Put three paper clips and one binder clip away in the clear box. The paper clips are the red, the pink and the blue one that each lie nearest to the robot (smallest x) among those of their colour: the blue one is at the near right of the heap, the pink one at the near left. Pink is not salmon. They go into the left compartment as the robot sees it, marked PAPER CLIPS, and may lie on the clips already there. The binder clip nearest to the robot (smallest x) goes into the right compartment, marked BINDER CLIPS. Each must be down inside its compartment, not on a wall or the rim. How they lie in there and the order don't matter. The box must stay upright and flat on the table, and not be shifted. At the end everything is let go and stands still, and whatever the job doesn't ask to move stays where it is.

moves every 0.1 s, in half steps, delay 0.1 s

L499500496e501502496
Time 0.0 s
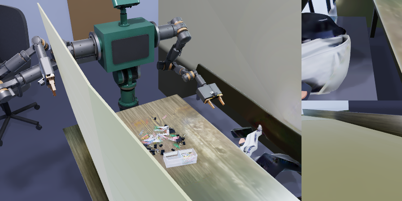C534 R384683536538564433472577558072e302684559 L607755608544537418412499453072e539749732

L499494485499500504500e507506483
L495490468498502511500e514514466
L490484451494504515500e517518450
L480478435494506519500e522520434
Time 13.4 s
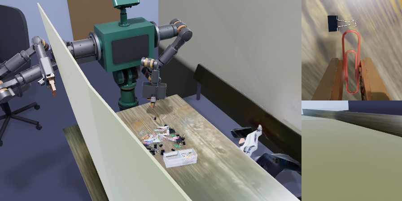C534 R384683536538564433472577558072e302684559 L503755608493600495400493506009e507737665

L509500489499498498500e504498492
L531502454497490491500e511492471
L556504416496482480500e519482445
L579500389498478475500e525468424
L592494378497476473500e526456415
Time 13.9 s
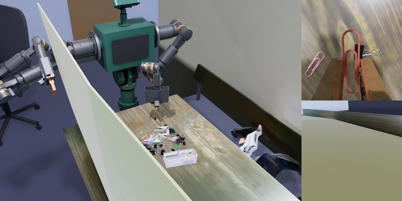C534 R384683536538564433472577558072e302684559 L514757593506600494400506495009e510734657

L592488378496478476500e526450415
L584482392497482480500e524444422
L570480409499484484500e518446435
L549484433499490490500e511454452
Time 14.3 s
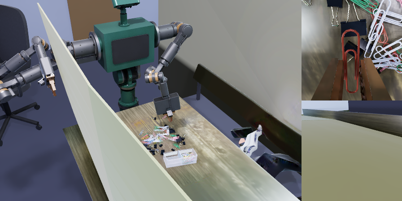C534 R384683536538564433472577558072e302684559 L532754569523597494404521480009e515724642

L527488461498496494500e506472473
L510494486e503490491
hold
hold
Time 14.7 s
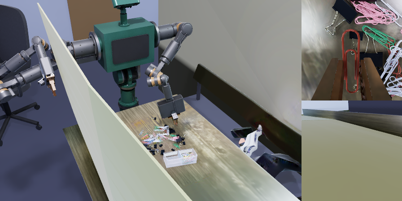C534 R384683536538564433472577558072e302684559 L536753564526596494405524478009e516720637

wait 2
L503500491497500499500e504502499
L512502466488504496500e518508498
L523504437478508491500e539516495
L532504413469510489500e557520493
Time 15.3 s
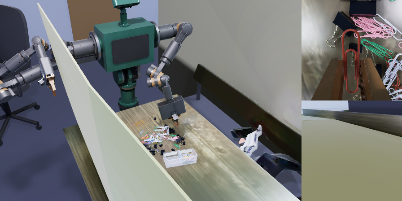C534 R384683536538564433472577558072e302684559 L537753556528595484405524479009e521721636

L536502399465514489500e569520492
L535500391462516487500e580518492
L533498396465518491500e586514492
L531500403466520493500e589510493
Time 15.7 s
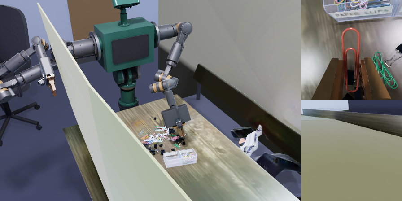C534 R384683536538564433472577558072e302684559 L543753533530584454405525483009e536725635

L528500415468518494500e587508496
L520504434476516498500e577500497
L516502448480516498500e567498498
L516504465487512498500e552498499
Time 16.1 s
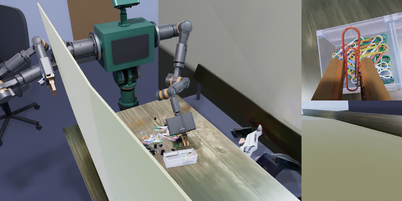C534 R384683536538564433472577558072e302684559 L547754517524572434403524491009e551726634

L511502482494506500500e532498500
L506500494e511498501
hold
hold
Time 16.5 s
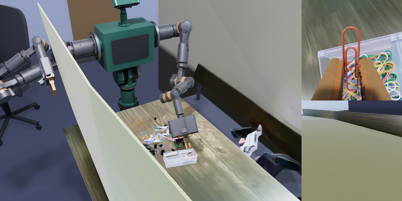C534 R384683536538564433472577558072e302684559 L548754514522570432403524493009e557726634

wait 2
L501520497e499504504
L504556492e499510509
L505564496e499510509
L504534501e500506506
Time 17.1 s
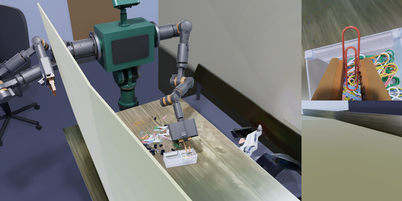C534 R384683536538564433472577558072e302684559 L548762513522570432403524494009e557727635

L503508501
hold
hold
hold
L500500500500500500509
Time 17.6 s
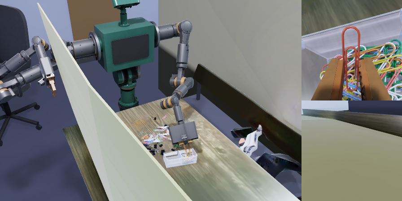C534 R384683536538564433472577558072e302684559 L549764514522570432403524494009e557727635

L500500500500500500509
hold
hold
hold
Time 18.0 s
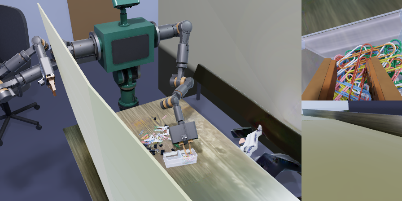C534 R384683536538564433472577558072e302684559 L549764514522570432403524494018e557727635

hold
L500492500
L500482500
L499476498500500500510
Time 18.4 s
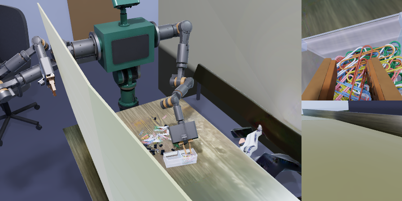C534 R384683536538564433472577558072e302684559 L549762514522570432403524493018e557727635

L499472498500500500510
L500470500
L500478500
L499492498
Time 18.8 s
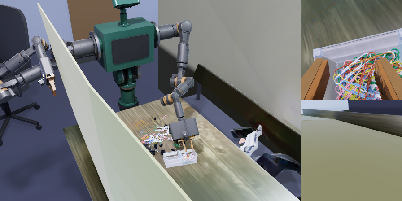C534 R384683536538564433472577558072e302684559 L549757514522570432403524493028e557726634

hold
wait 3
L497502503e499504503
L491502510503504497500e496506506
L482504517506508492500e492508507
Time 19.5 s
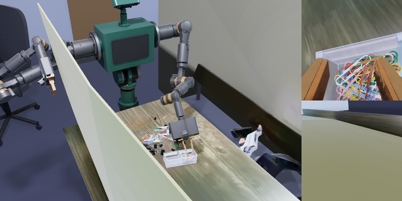C534 R384683536538564433472577558072e302684559 L549757514522570433403526495028e556726634

L475508525509512490500e487512511
L465510535511516490500e481516513
L462510543513518487500e476518517
L454510551518522483500e470520518
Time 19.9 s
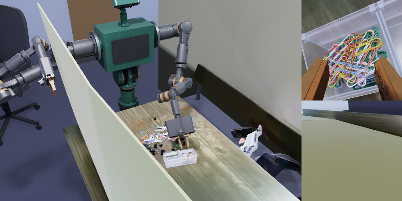C534 R384683536538564433472577558072e302684559 L542758521522574436406534508028e553729637

L452510556518524483500e468518519
L449508562518528485500e467520522
L446508571522530484500e462520524
L447504575522532484500e460518524
